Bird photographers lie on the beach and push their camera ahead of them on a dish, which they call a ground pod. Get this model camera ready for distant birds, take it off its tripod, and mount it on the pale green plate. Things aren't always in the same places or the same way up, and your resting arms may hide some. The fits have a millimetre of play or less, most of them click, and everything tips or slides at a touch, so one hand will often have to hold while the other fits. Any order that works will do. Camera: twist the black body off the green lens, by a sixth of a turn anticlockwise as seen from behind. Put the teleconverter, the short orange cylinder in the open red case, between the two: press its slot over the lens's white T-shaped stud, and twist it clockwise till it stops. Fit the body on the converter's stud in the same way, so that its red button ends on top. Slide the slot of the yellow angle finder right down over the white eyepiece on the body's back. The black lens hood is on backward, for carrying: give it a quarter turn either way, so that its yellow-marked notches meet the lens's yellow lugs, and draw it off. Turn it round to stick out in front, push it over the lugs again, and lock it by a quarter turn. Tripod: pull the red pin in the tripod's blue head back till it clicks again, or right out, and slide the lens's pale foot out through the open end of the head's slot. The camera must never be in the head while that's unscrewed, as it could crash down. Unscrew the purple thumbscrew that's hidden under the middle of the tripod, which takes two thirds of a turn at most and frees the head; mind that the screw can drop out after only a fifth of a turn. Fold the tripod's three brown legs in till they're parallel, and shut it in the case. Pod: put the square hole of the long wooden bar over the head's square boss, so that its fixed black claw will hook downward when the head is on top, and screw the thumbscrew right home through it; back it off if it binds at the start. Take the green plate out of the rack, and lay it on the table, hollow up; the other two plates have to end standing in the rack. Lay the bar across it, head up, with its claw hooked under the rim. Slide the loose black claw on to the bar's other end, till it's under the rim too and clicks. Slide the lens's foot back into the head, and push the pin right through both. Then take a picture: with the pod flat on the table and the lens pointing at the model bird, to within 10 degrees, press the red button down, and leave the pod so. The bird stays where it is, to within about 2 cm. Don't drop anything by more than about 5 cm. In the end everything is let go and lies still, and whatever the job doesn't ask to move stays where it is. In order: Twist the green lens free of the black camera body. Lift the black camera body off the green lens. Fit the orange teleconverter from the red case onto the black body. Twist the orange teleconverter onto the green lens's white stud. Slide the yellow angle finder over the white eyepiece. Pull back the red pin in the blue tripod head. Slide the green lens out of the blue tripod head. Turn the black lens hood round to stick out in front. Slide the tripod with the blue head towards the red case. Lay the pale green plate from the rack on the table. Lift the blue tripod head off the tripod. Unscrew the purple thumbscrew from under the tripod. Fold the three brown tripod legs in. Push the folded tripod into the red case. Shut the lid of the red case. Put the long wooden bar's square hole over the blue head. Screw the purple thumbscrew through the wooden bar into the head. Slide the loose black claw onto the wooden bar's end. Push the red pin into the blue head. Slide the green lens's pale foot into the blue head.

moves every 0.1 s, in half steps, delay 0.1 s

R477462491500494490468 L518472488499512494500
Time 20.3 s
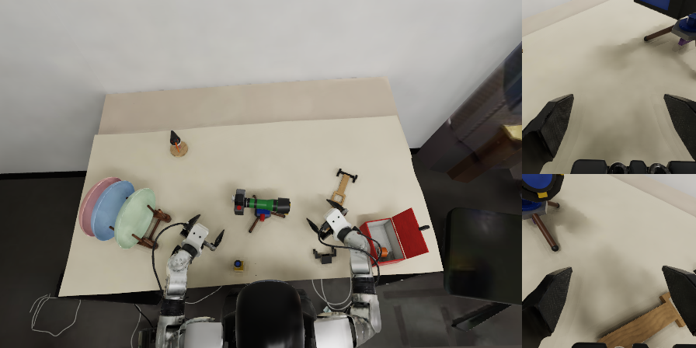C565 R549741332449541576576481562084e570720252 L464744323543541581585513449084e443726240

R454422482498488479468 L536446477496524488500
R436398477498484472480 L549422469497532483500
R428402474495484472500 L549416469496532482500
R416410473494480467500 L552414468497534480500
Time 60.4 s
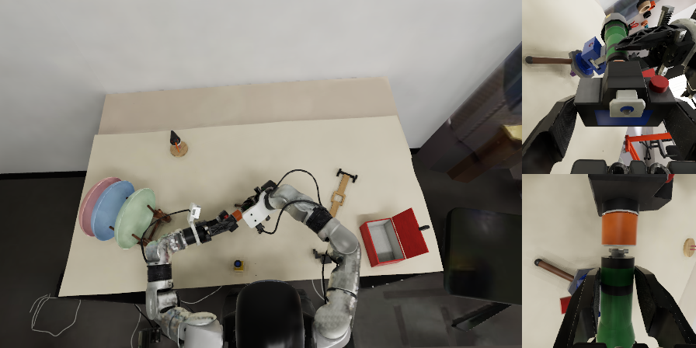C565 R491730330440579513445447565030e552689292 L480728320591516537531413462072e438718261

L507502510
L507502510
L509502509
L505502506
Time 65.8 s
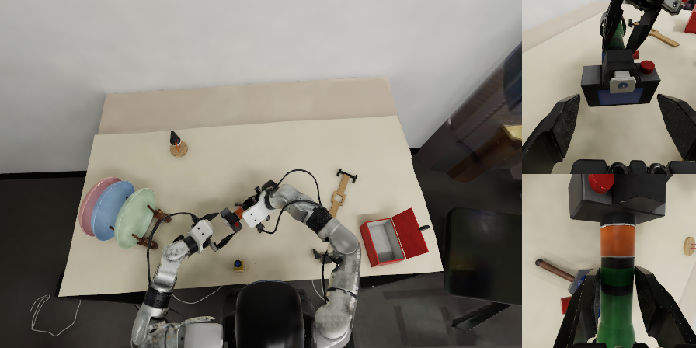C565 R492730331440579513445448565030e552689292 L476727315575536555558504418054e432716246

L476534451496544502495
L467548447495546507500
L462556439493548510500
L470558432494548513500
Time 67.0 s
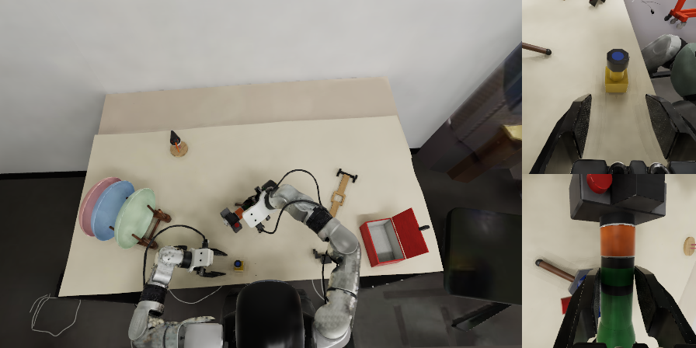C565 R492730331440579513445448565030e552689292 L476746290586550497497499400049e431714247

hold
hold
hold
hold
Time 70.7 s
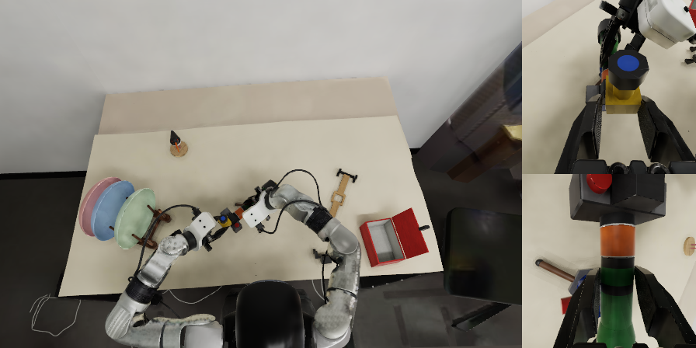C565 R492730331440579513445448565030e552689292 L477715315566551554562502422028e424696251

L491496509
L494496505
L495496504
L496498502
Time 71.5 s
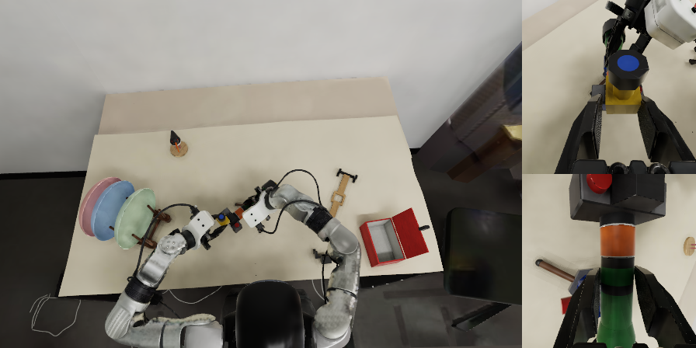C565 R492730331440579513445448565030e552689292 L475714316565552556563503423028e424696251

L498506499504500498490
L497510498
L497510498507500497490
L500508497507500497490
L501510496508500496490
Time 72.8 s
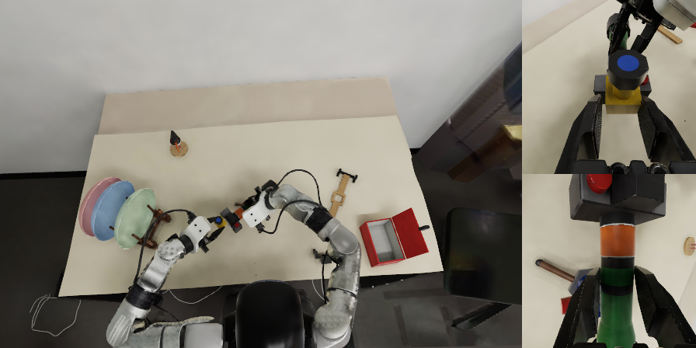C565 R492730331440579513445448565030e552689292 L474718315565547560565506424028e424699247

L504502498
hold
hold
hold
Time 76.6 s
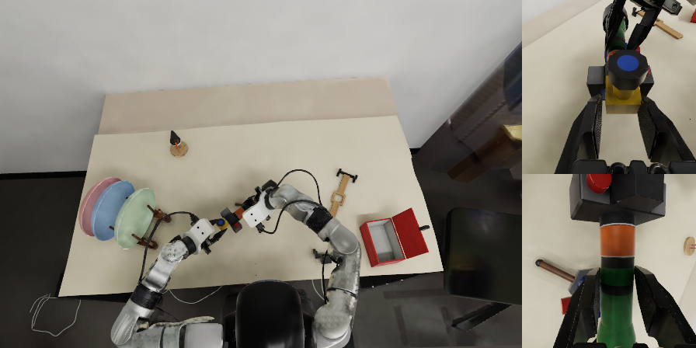C565 R492730331440579513445448565030e552689292 L474724315566546559564506423028e425703246

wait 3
R500500500500500500523
R500500500500500500523
R499498502502500501519
R495492504 L502496501
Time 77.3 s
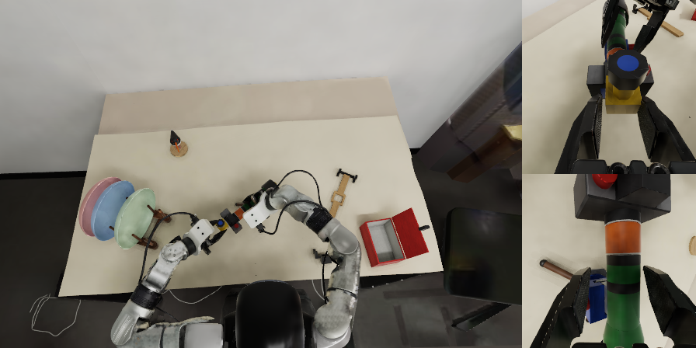C565 R493731330441580512445449566051e552689292 L474725315566547559564505424028e425703246

R495492504 L502496501
R496492502 L502496501
R497494500 L502496501
R513468495499502504500 L502496501
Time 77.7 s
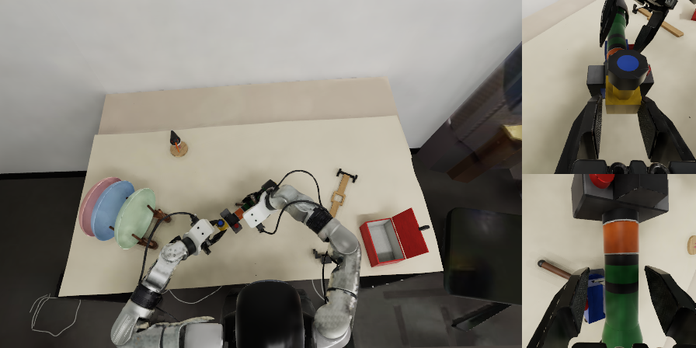C565 R492731331441579513445448566051e553688291 L474725315566547559564505424028e425703246

R531444488497506508500
R533426477491522520485
R522422466484532533485
R511426461480544545491
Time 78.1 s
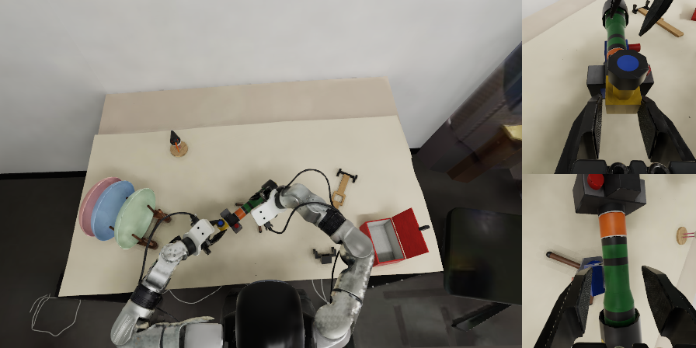C565 R499720329436574519459445572038e562685288 L474725315566547559564506424028e425703246

R511436461477550550500
R512456466476552551500
R512468472476552551500
R512490479476552551500
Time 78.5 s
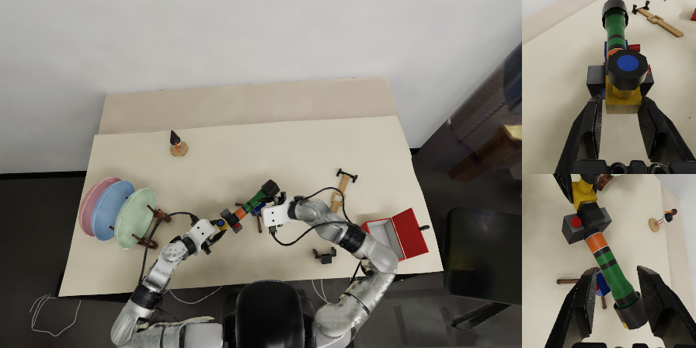C565 R502711324424556534500448586037e572686280 L474724315566547559564506423028e425703246

R516502484479552551500
R515522489479552551500
R518534496479554551500e518564454
R514552500480552552500e508582454
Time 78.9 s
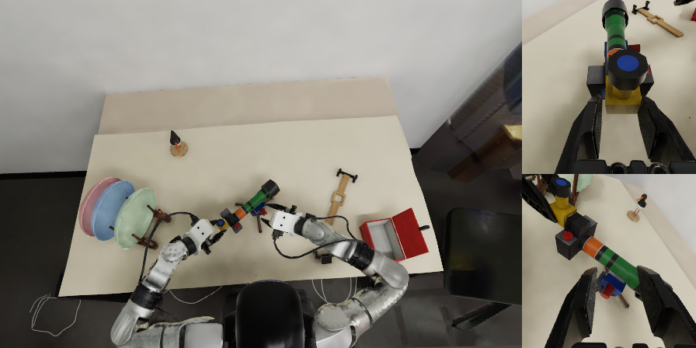C565 R505716322425540553542467584037e577694271 L474724315566547559564506423028e425703246

R517564507483554552500
R520584514486554551500
R523600519485554548500
R517572510491534530500
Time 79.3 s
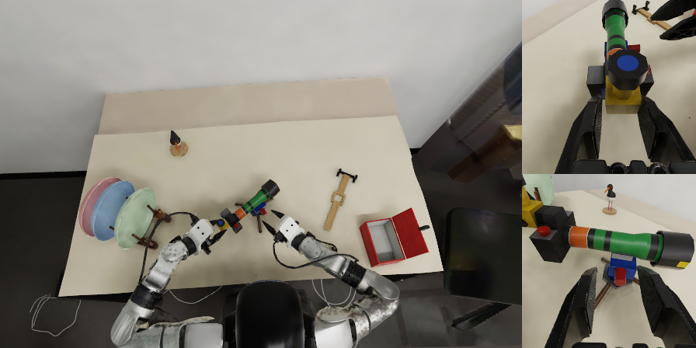C565 R508731324436525573574496567037e576708264 L474724315566547559564506423028e425703246

R509532501499514512500
R502506494
R495508489
R494508488
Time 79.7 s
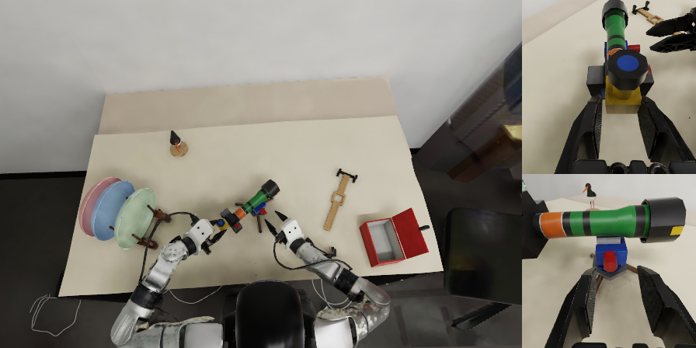C565 R510734325441522578579499561037e574714261 L474724315566547559564506423028e425703246

R494508488
R494504488
R494502491
R496500495
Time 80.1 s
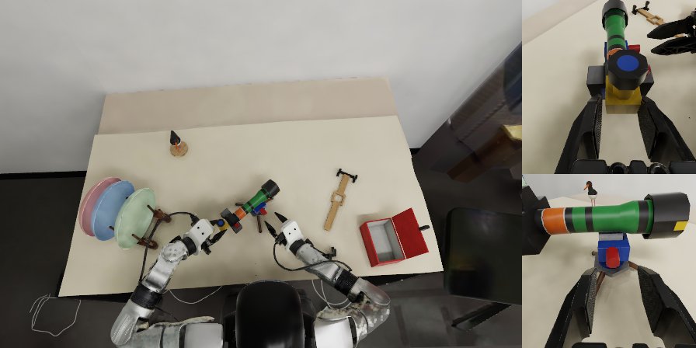C565 R509735324440522577579500562037e573714261 L474724315566547559564506423028e425703246

hold
hold
R486506517497498498500
R471512534495496497500
R471516538495498497500
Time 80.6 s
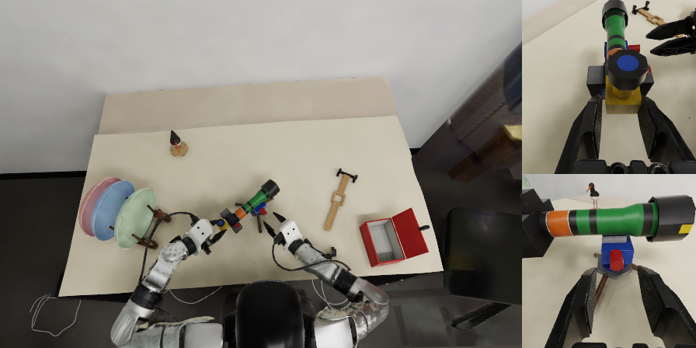C565 R506734326439522576578499563037e572715262 L474724315566547559564506423028e425703246

R484524530492500497500
R493516517
R499510509
R500504503498500499463
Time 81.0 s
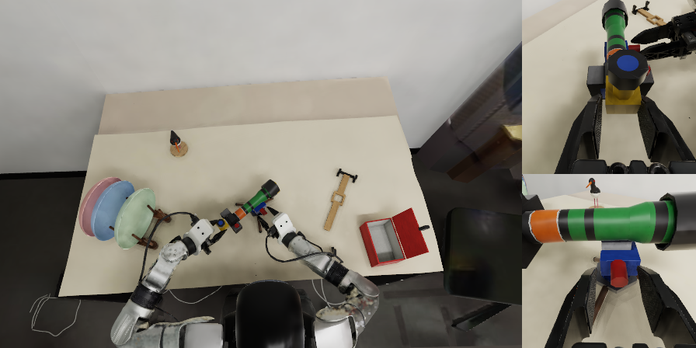C565 R504737330439524575578499563037e568716266 L474724315566547559564506423028e425703246

R500502503498500499463
R500502503498500499478
R500502503498500499487
R500502503497500500487
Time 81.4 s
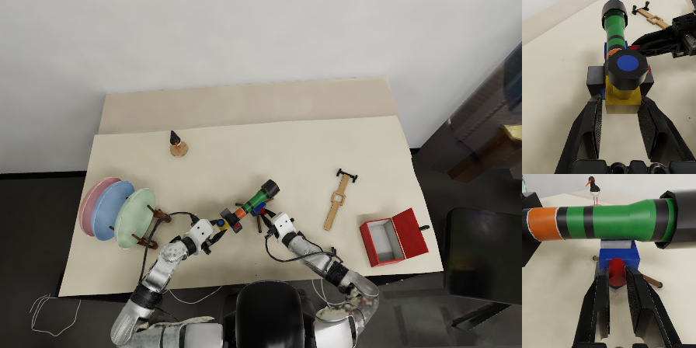C565 R504737330439524575577499563014e568716266 L474724315566547559564506423028e425703246

R500502503497500500487
hold
hold
L500502500500500500521
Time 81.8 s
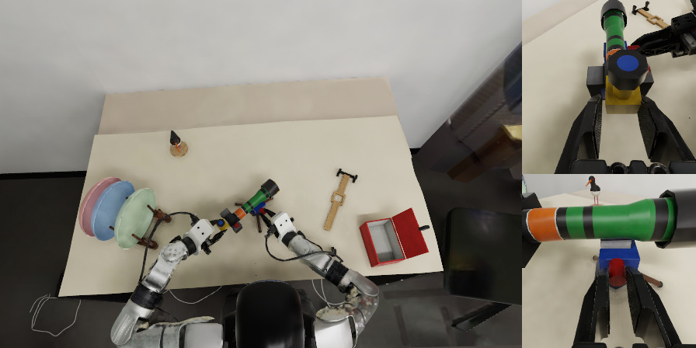C565 R504737330439525575577500563014e568716266 L474724315566547559564506423028e425703246

L499500502500500500521
L499500502500500500518
hold
hold
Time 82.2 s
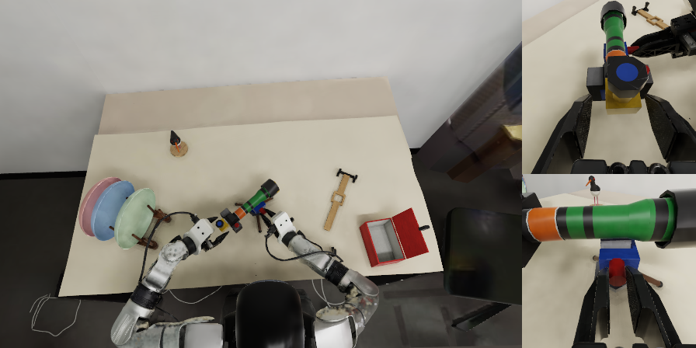C565 R504737330439525575577500563014e568716267 L474724315566547559564506423048e425702246

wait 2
L483488486
L468476470
L486444485498500499507
L516414512500504497507
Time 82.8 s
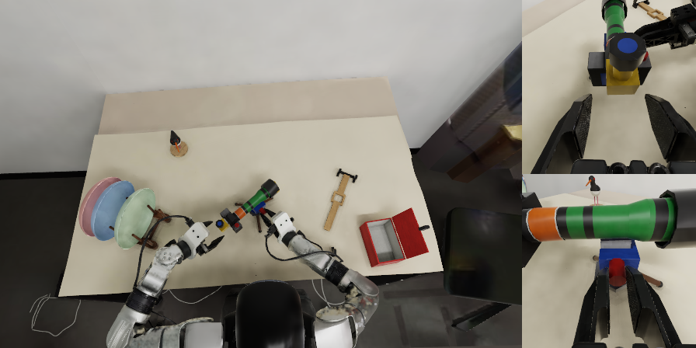C565 R504737330439525575577500563014e568716267 L470722312565549558564504424051e424698246

L542410527480506501505
L546426528458504504500
L538464519441502507500
L523504509433500509500
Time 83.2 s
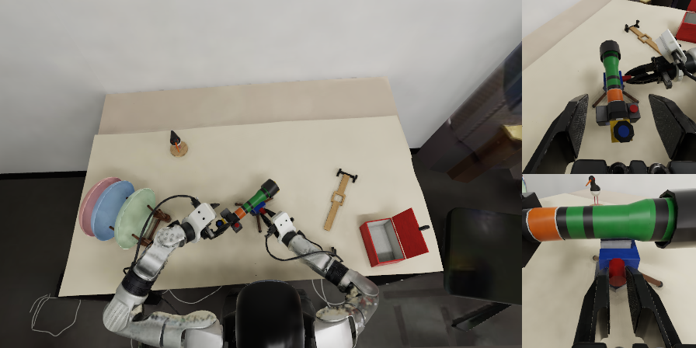C565 R504737330438525575577500563014e568716267 L480701318568554550558500419055e426689260

L514534512433502511500
L512546521436504511500
L507572535440502512500
L505588541445500512500
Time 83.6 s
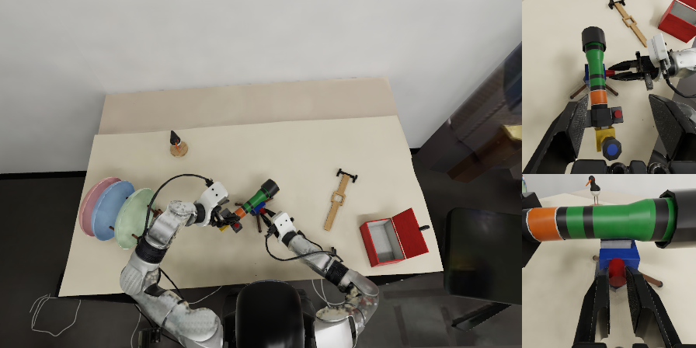C565 R504737330438525575577500563014e568716267 L485706321567571523555474421055e436684277

L509598546449502513500
L509604550451504514500
L496570537469500512500
L481534521487496511500
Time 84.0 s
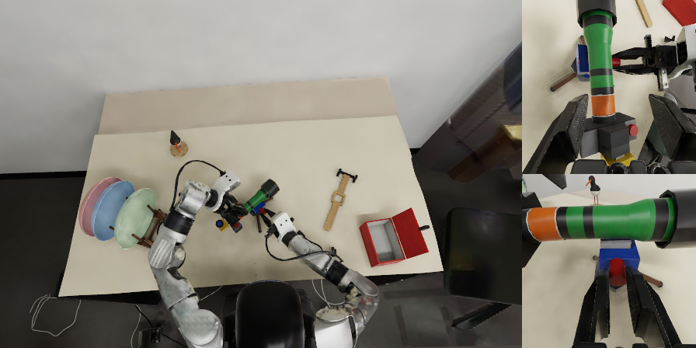C565 R504737330438525575577500564014e568716267 L489722328563578499554455429055e447684286

L483504507499496504500
L498496503
L499496504
L498496503
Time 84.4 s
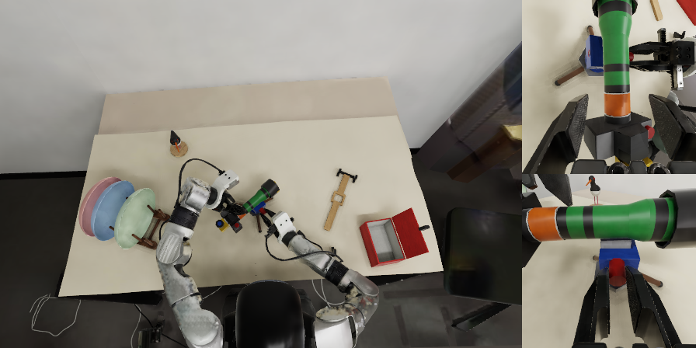C565 R504737330438525575577500564014e568716267 L487723329562578499556455431055e450684288

L500496503
L502496501
hold
hold
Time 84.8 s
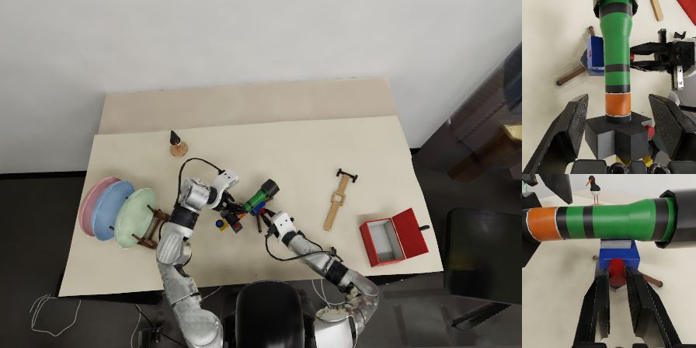C565 R504737330438525575577500564014e568716267 L486723329562579500556455430055e450684288

hold
L511504505502498501500
L522510511503494502500
L529520511502494501500
L533528506
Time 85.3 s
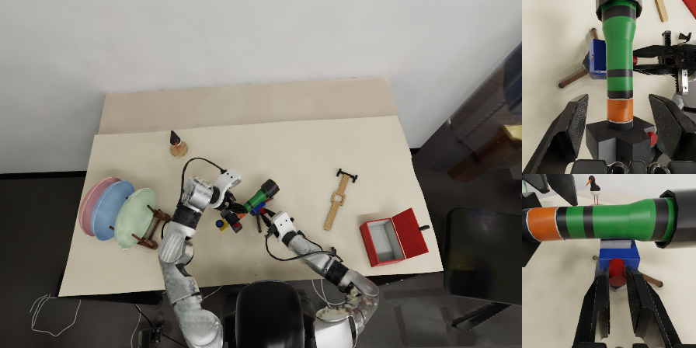C565 R504737330438525575577500564014e568716267 L489724331560580502559458431055e452685289

L529532501
L526528501
L516514502
L510506500
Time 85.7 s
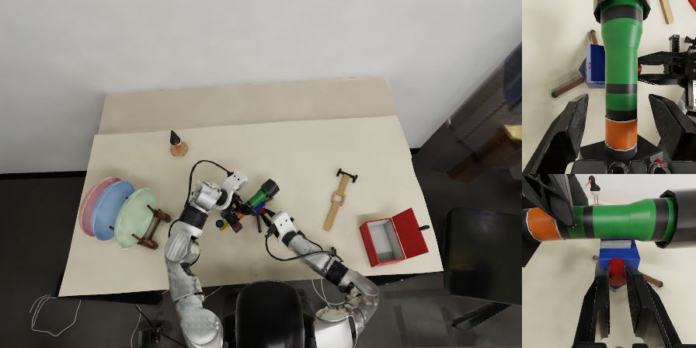C565 R504737330438525575577500564014e568716267 L493729331560580502559458431055e454687289

L503502500500498497460
L504502498500500497460
L504500498500500497460
L504500498500500497471
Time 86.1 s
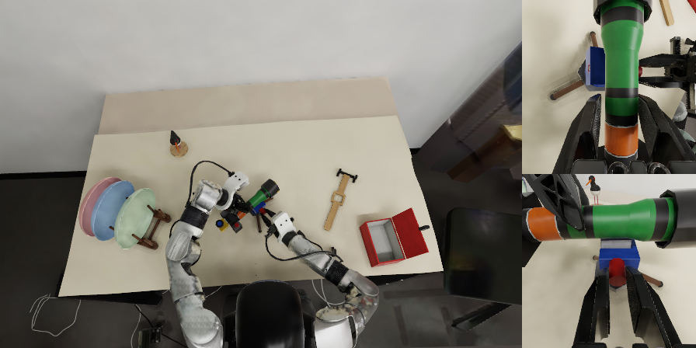C565 R504737330438525575577500564014e568716267 L493729331560580503559458432030e454688289

L504500498500500497471
L504500498500500497471
hold
hold
